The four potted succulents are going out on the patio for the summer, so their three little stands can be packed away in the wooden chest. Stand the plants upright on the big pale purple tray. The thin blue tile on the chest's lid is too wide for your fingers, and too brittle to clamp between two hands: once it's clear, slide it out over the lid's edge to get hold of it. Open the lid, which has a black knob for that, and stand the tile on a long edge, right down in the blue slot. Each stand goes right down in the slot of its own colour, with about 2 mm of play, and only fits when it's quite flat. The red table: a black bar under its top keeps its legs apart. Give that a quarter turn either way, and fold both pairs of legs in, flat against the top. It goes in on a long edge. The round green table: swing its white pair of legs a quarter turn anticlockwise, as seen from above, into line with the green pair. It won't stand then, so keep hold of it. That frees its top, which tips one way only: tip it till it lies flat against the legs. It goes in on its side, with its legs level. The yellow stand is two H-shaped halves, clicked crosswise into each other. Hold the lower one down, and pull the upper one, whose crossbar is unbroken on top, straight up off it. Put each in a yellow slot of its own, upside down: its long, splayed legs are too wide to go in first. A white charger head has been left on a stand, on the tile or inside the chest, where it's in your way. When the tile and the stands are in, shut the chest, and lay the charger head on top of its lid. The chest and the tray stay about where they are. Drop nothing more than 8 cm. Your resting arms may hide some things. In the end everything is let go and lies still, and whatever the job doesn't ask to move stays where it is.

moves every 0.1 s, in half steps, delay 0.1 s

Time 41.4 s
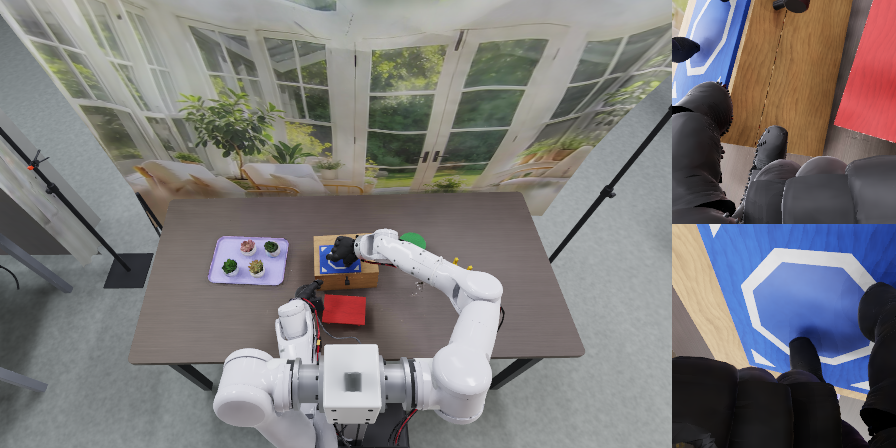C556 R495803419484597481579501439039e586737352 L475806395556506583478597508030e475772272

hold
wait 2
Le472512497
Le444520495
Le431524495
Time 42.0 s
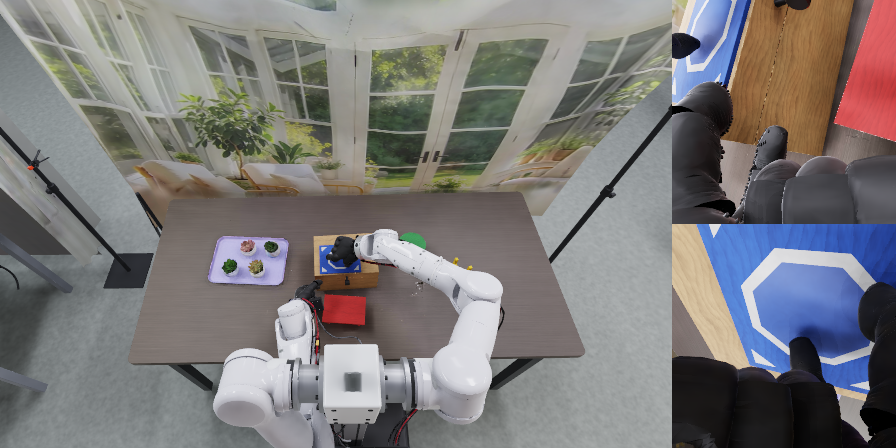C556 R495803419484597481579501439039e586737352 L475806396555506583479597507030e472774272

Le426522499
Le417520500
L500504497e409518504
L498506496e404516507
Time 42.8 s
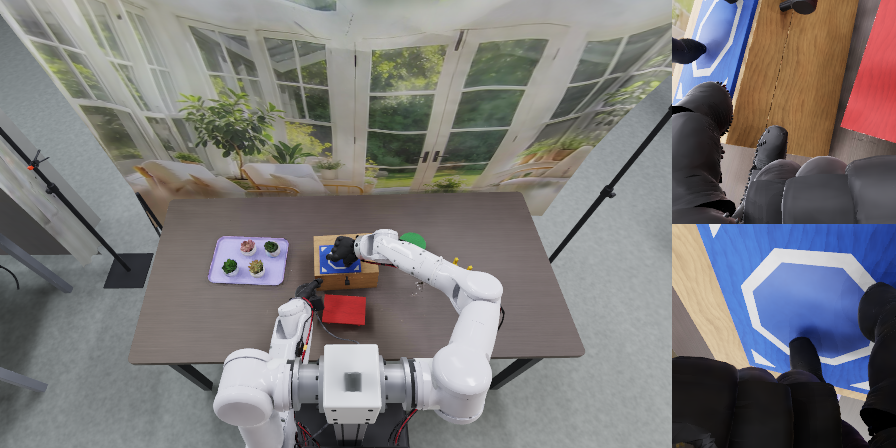C556 R495803419484597481579501439039e586737352 L475805396555504583479597509030e448779273

L498508493e386496531
L498510493e393490534
L496510492e451496515
L496512492e451492515
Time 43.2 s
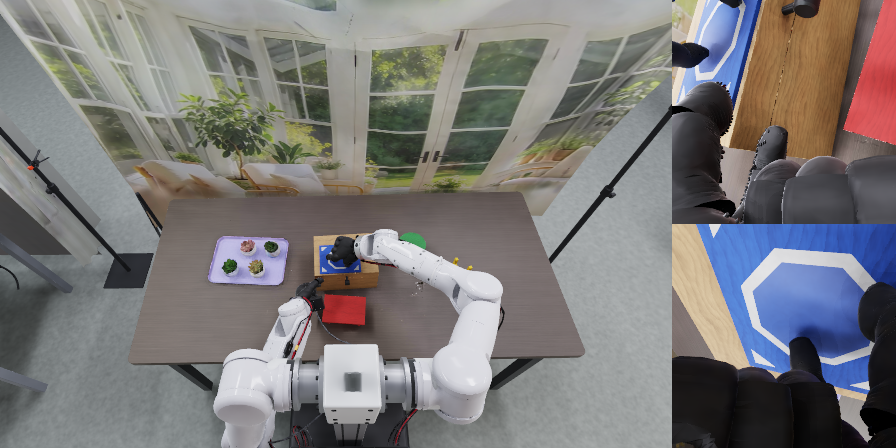C556 R495803419484597481579501439039e586737352 L476805397556504583478597510030e434779277

L495510494495496496500e480496503
L496506495e462494514
L502504494e496500499
L502502497e477496510
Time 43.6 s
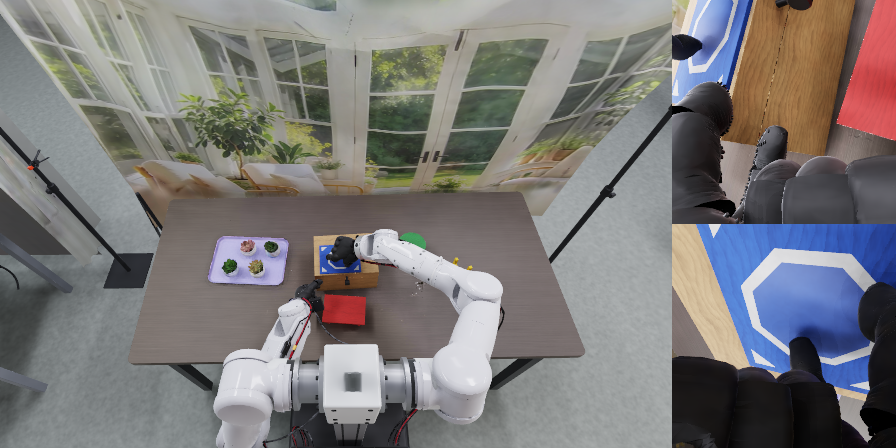C556 R495803419484597481579501439039e586737352 L475806396555506583477597508030e431779277

Le507500498
Le485498506
Le511502496
Le485498506
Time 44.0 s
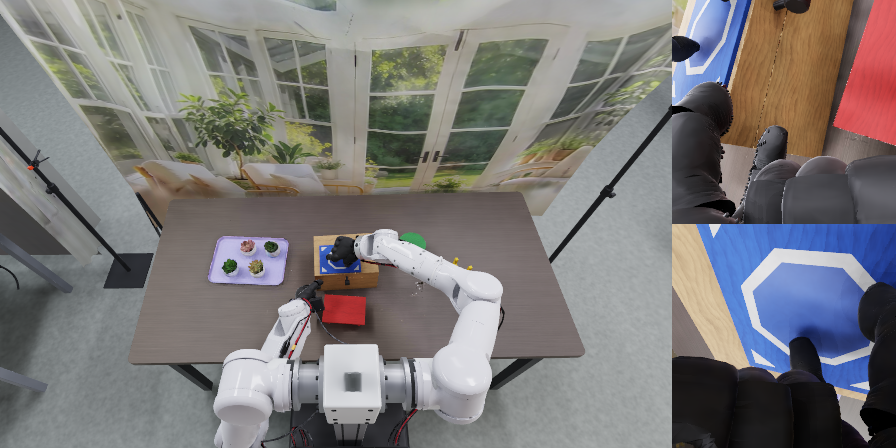C556 R495803419484597481579501439039e586737352 L475806396555506583478597508030e430778278

Le511502496
Le488498506
Le514502495
Le488498506
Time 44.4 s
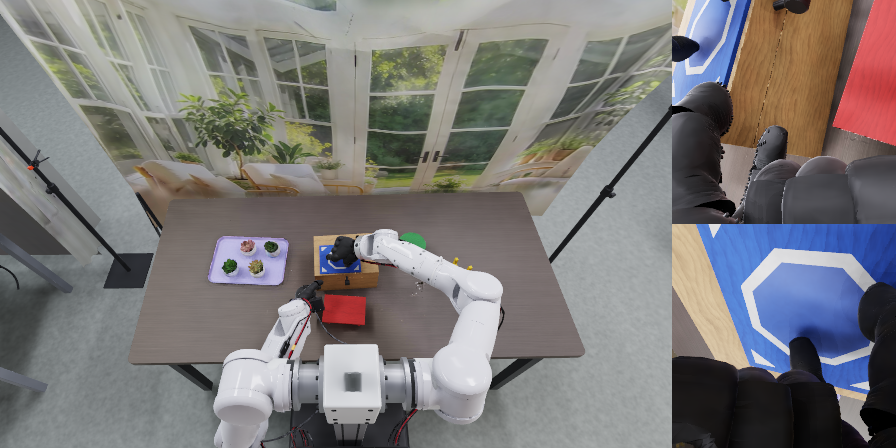C556 R495803419484597481579501439039e586737352 L475806396555506583478597508030e430778278

Le512502494
Le488498506
Le514502495
Le488498506
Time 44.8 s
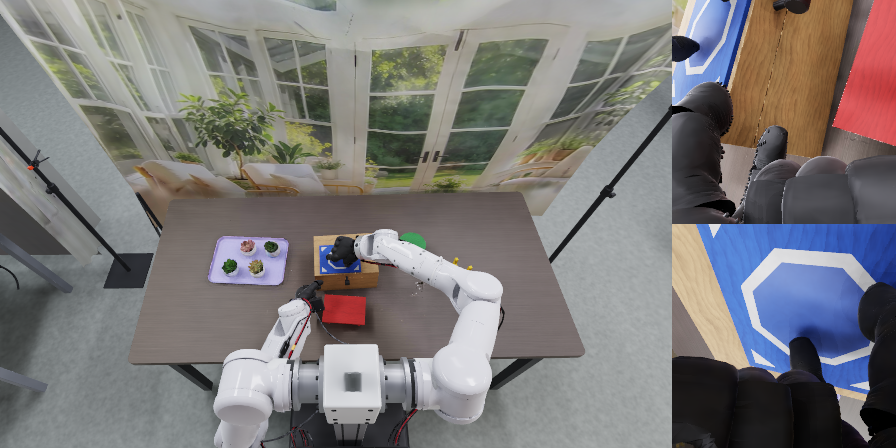C556 R495803419484597481579501439039e586737352 L475806396555506583478597508030e430778278

Le512502494
Le488498506
Le514502495
Le488498506
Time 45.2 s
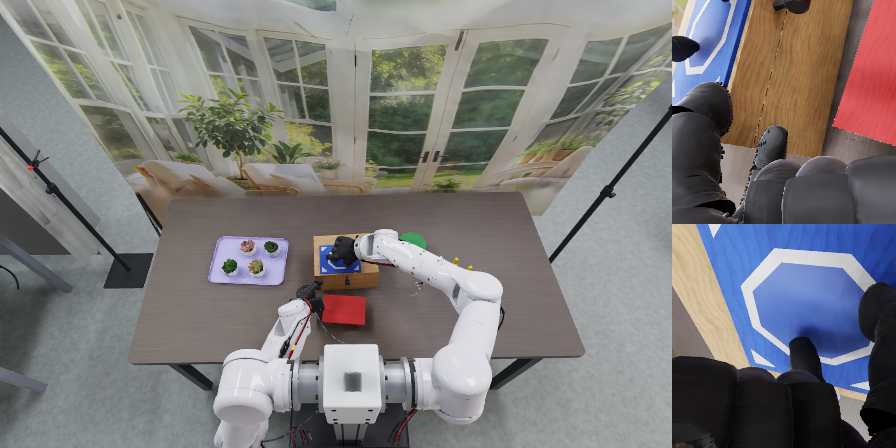C556 R495803419484597481579501439039e586737352 L475806396555506583478597508030e430778278

Le511502496
Le488498506
Le514502495
Le488498506
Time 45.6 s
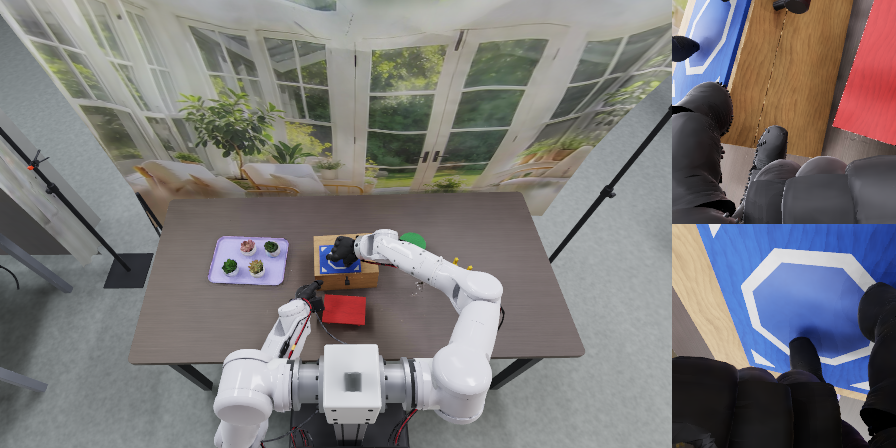C556 R495803419484597481579501439039e586737352 L475806396555506583478597508030e430778278

Le511502496
Le488498506
Le514502495
Le488498506
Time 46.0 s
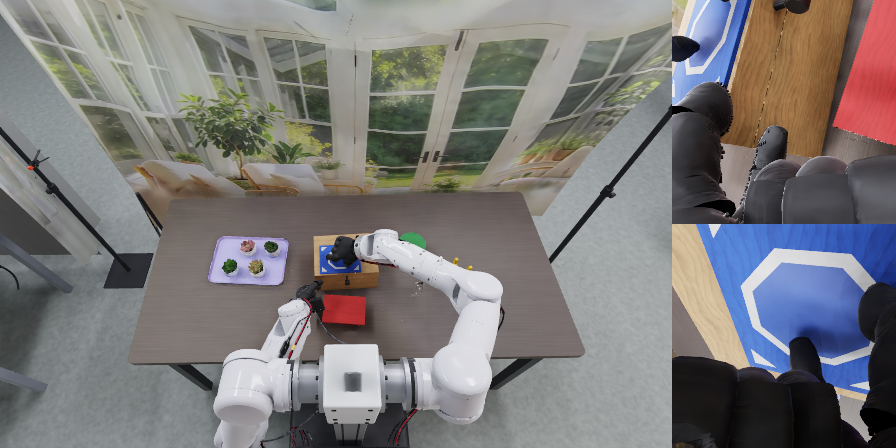C556 R495803419484597481579501439039e586737352 L475806396555506583478597508030e430778278

Le512502494
Le488498506
Le512502494
Le488498506
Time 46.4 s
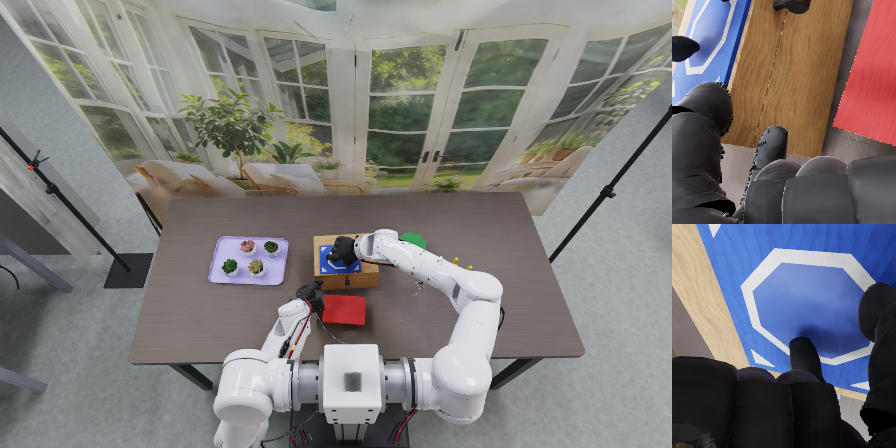C556 R495803419484597481579501439039e586737352 L475806396555506583478597508030e430778278

Le512502494
Le488498506
Le512502494
Le488498506
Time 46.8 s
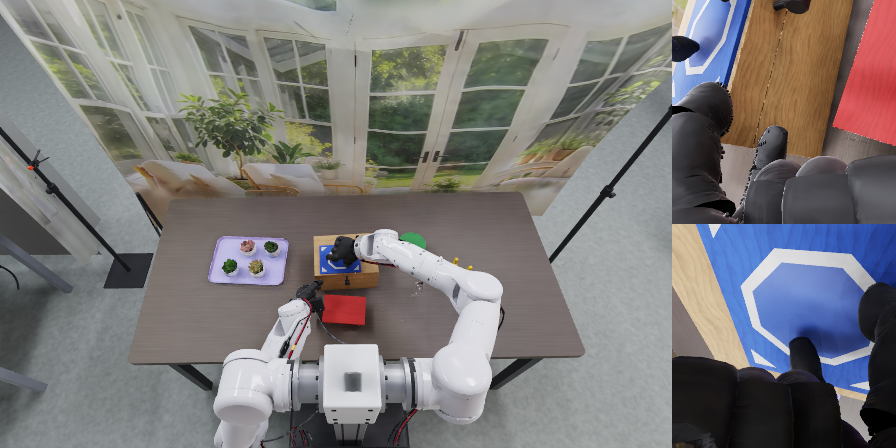C556 R495803419484597481579501439039e586737352 L475806396555506583478597508030e430778278

Le512502494
Le488498506
Le512502494
Le488498506
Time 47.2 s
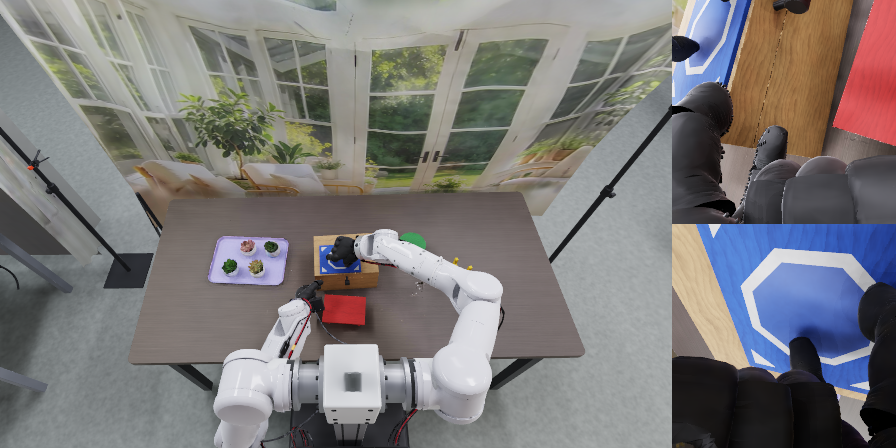C556 R495803419484597481579501439039e586737352 L475806396555506583478597508030e430778278

Le512502494
Le488498506
Le512502494
Le488498506
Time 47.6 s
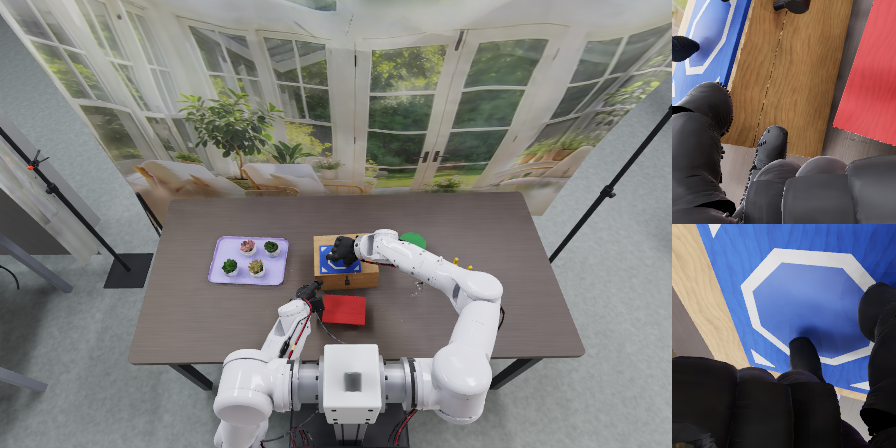C556 R495803419484597481579501439039e586737352 L475806396555506583478597508030e430778278

Le512502494
hold
hold
hold
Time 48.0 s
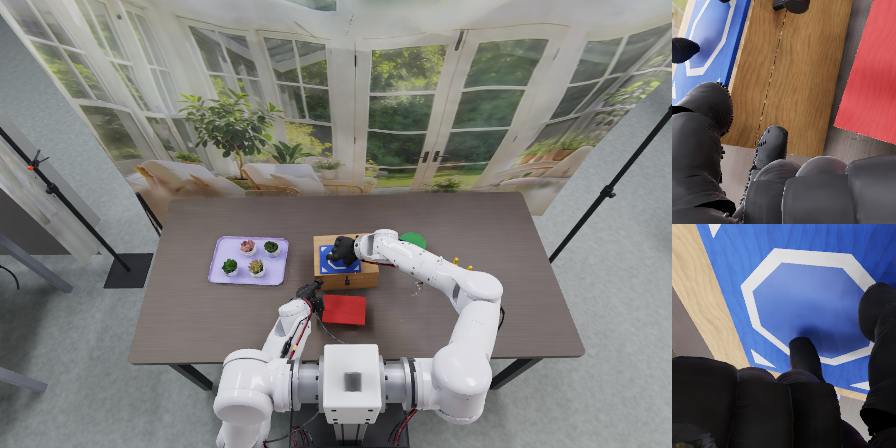C556 R495803419484597481579501439039e586737352 L476806396555506583478597508030e431779277

hold
hold
hold
hold
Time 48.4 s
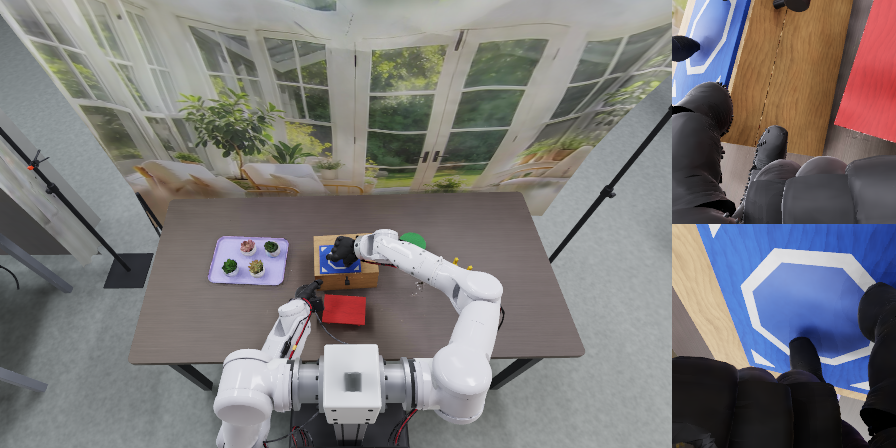C556 R495803419484597481579501439039e586737352 L475806396555506583478597508030e431779277

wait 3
R500506500 L511500496498498496496
R500510500 L520500493497496490500
R497510485 L531500486495494486500
R492510471 L538502484495492484500
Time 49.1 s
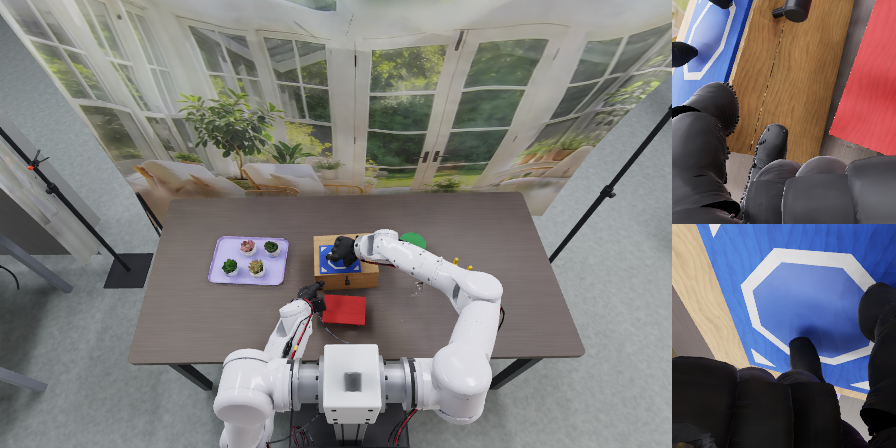C556 R495803419483597482579502439039e586738352 L478806395554505584482598506027e434779276

R489510459 L542502482495492484500e518500489
R487510455 L539502482495494484500e514500491
R487510455 L534500485497496488500
R488510456 L530500487497494488500
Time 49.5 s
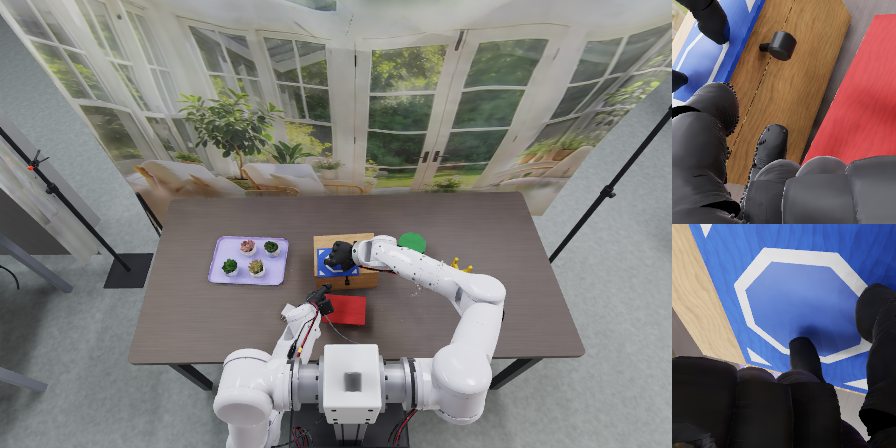C556 R493803413483597482579503439039e588739350 L484806392549502587493600502027e438779274

R488510456 L526500489497496490500
R488510456 L523502490496496492500
R493510470 L514502495
R499508484 L508502496
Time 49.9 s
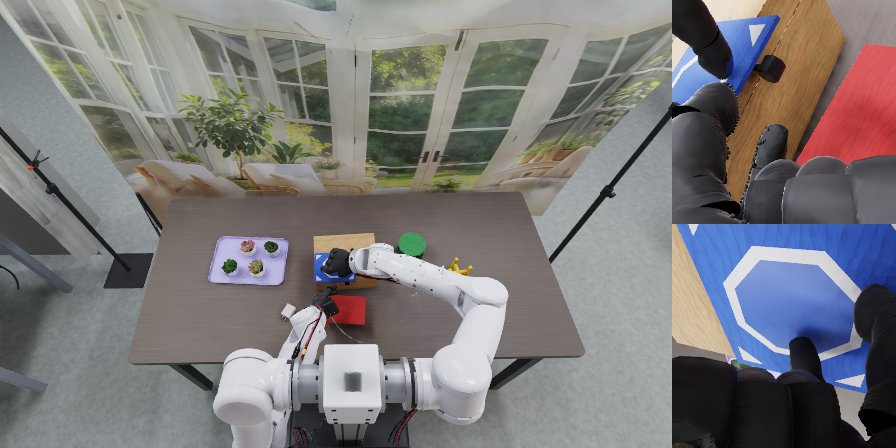C556 R490803407483597482579503439038e589740349 L489806390547500589499600500027e442779272

R503508492
R503508492
R504508495
R504508495
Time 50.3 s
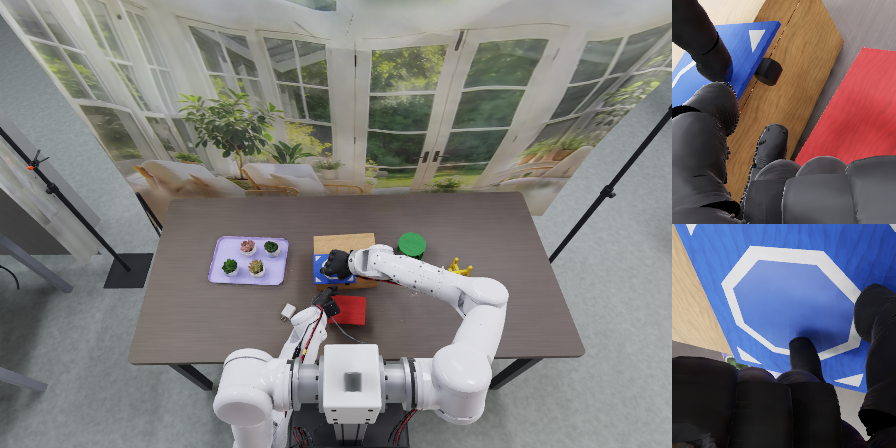C556 R490803406483597482579503439038e590739349 L489806390546500589500600500027e443779272

R504508495
R504508495
R504508495
R504508495
R504508495
R504508495
R504508495
R505482496
R506456495
R543442503 L491500526501494498500
R580436513 L480500553501486498500
R609446515 L481496561502490501500
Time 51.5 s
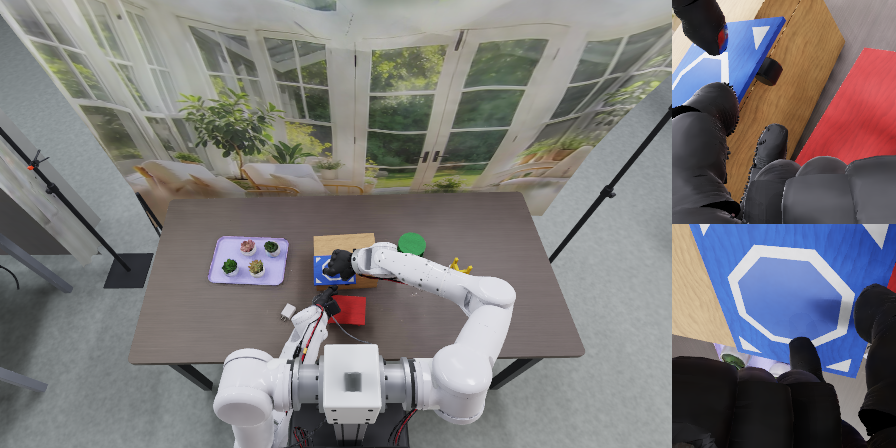C556 R495798403485597479580500440038e594736347 L489807392544500590500600500027e443779273

R610450514 L490496556
R607452511 L495496534
R606452510 L496496515
R587458511 L498498503501498498475
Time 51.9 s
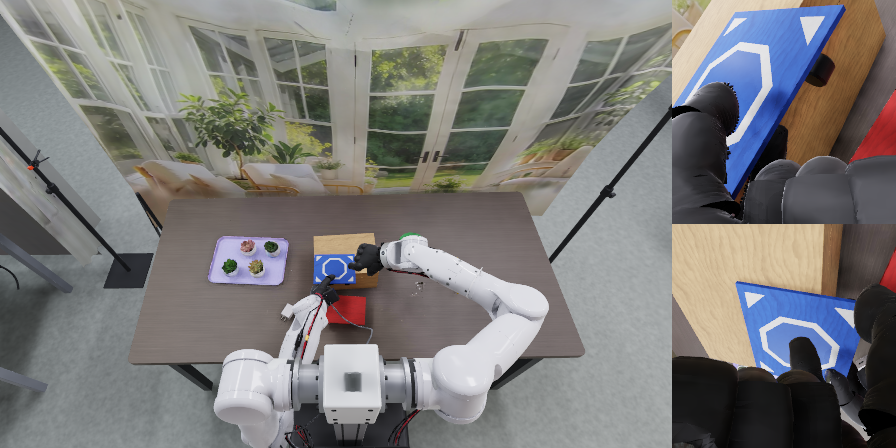C556 R517790403485597479580500440038e608730338 L487806401542500591500600500027e446781280

R570466513e532488461 L499500502501498498475
R536476510e516498479 L499498502
R511486508
R499492504
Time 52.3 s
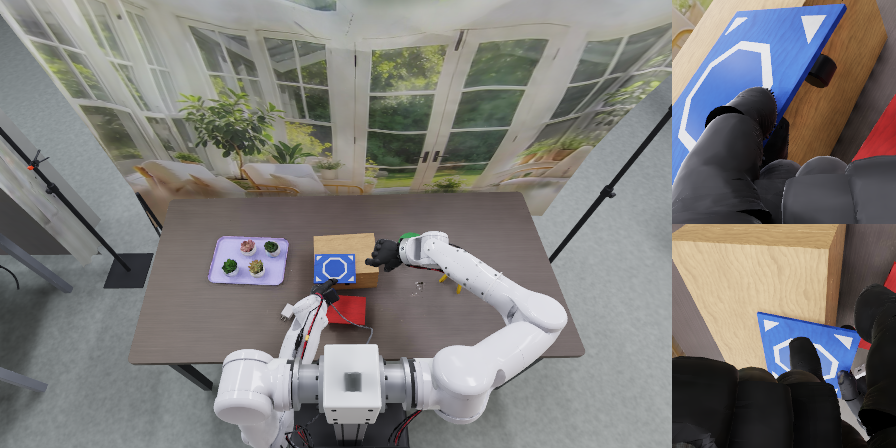C556 R528786404485597480580500439038e614727331 L487806401541499591500600501001e446781280

R500490507
R500490507
R500490507
R501492506
R502496504
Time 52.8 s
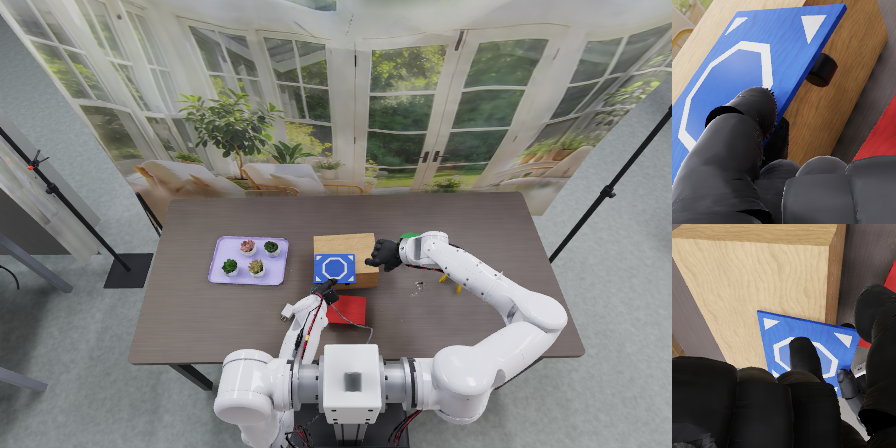C556 R528785404484597480580501439038e614727331 L487806401541499591500600501001e446781280

R500498503 L500484500
L500466500
L500458503
L500460503
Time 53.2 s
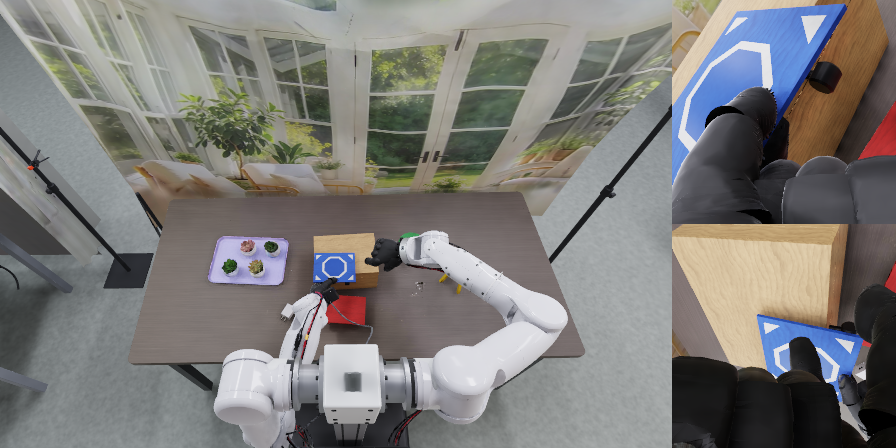C556 R528785404484597480580501439038e614727331 L487803401541500591500600500001e447781280

L499476502
L500490503
hold
hold
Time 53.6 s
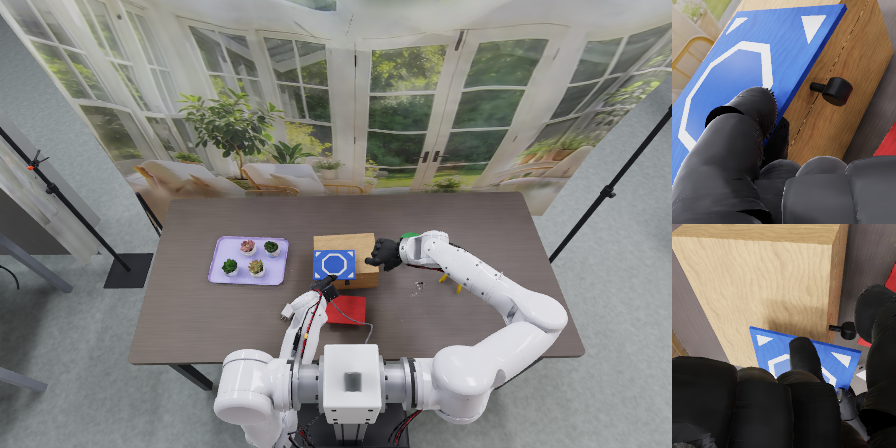C556 R528785404484597481580501439038e614727331 L487799401541499591500600501001e448781280

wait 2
L500462497515504507500
L499426494532506511500
L501390488549510515500
L504376485555512517500
L503374482558512519500
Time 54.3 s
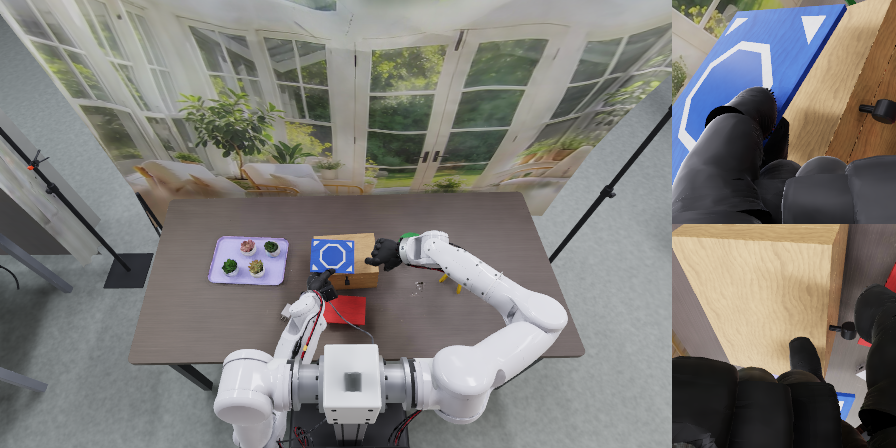C556 R528785404484597481580501439038e614727331 L485783401545480587492596526001e439780279

L505376484561512519500
R482516491516486495500 L506394482560514521500
R462532484533474490500 L505410484559516522500
R436552461541460486500 L501430486557516524500
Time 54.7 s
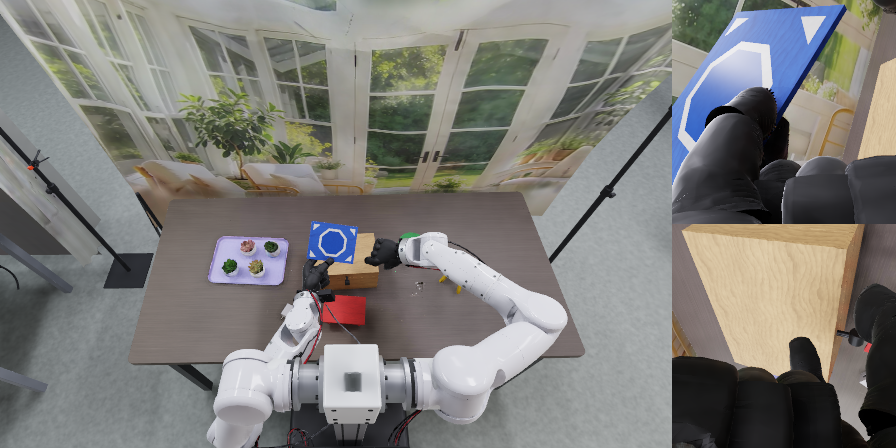C556 R527786406488599490583504444038e613728331 L485758398556453568483574565001e424777279

R425562453548454484500 L500442487557516524500
R420566449551452483500 L500462490556518525500
R422568448549452482500 L499470492555518527500
R429562451543456483500 L495482494555516527500
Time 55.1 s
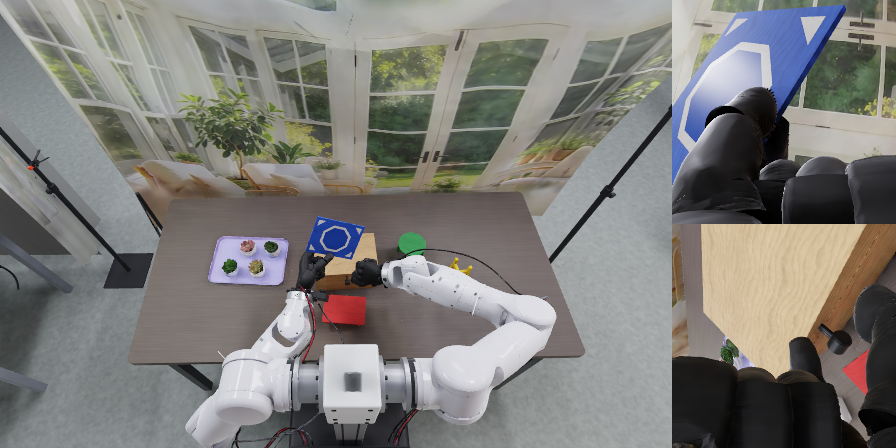C556 R513797400499596526596508475038e610733333 L485746395571440537484537592001e412772283

R434556455538460486500 L494486495558516526500
R450546464531468489500 L492494497555516530500
R462540471524476491500 L492498497555516530500
R481524483511488496500 L492498497555516530500
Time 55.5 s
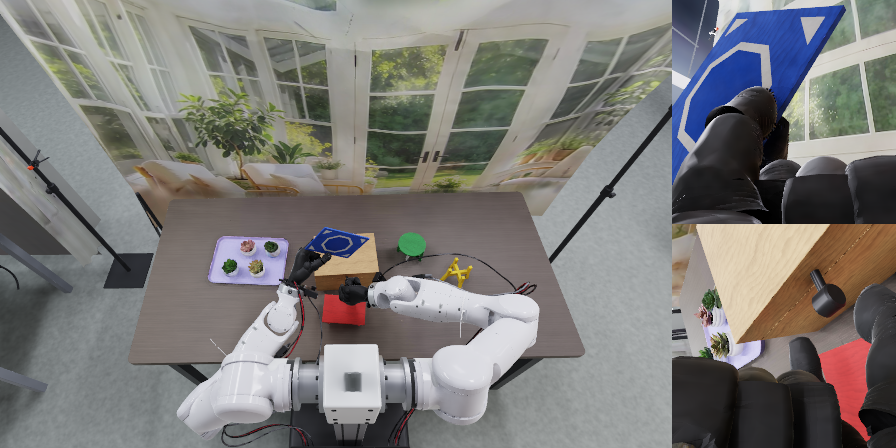C556 R502806394498585552600501502038e606738336 L485742393585447502493494600001e406770291

R493514490 L493500500553516530500
R500504497 L490498500553514533500
R500502497 L491496498553514536500
R498502496 L491496498552514537500
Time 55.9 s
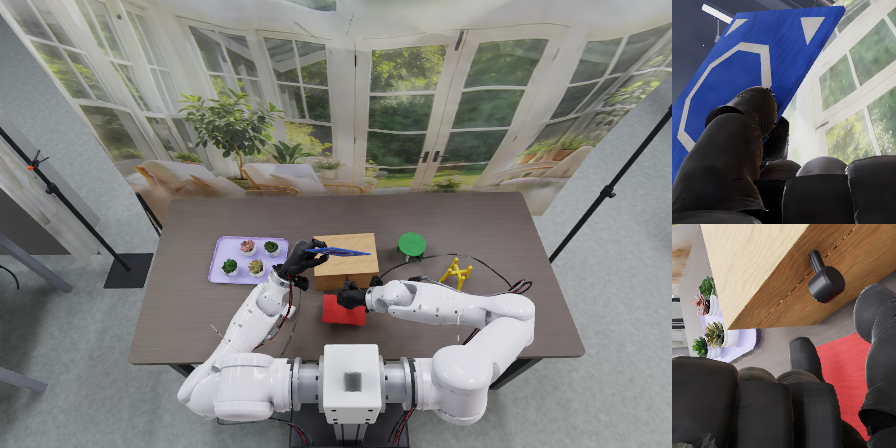C556 R500808393497584555600500505038e604739337 L484742390592471475511456589001e404767302

R499502494 L493496500550512536500
R498502496 L491496498549512538500
R500502497 L492496497551512539500e418380584
L494506491550514546500
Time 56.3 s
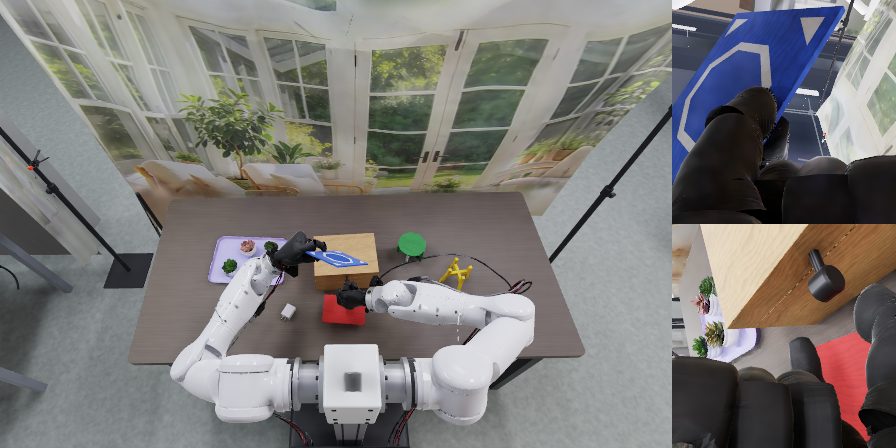C556 R500808392497584554600500505038e604739337 L483741389593507463532432566001e399759315

L497506490546512545500
L496502492546510545500
L496500489547508544500
L496498489547508544500
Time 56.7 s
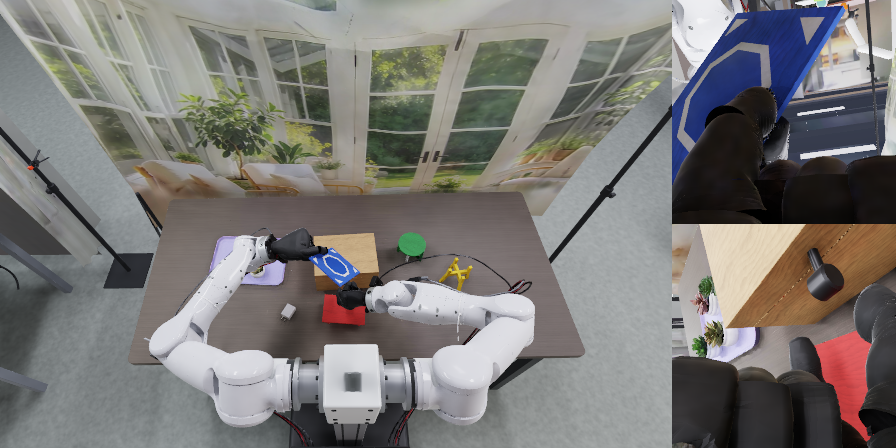C556 R500808392497584554600500505038e604739337 L482743388580549466560430539001e390742324

L497500488546506545500e477440507
L496500489546504545500e473436502
L497508485546504548500
L498510486545502547500
